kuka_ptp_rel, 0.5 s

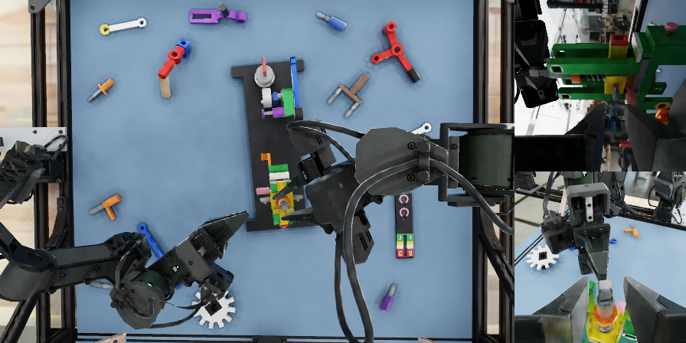R joints -1 85 62 -9 -21 -11, -53 -23 235, -35 80 -49, 92 40 0, 26. L joints -34 118 44 74 -71 91, -85 48 150, 59 -81 0, 0 0 -100, 16. Camera 4 2 697, -2 3 -100, 0 -100 -3

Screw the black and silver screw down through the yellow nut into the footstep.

R: PTP_REL {A1 -1.10, A2 0.85, A3 0.82, A4 -0.80, A5 -2.88, A6 -2.12}
R: GRIP(27.0)
L: GRIP(15.0)
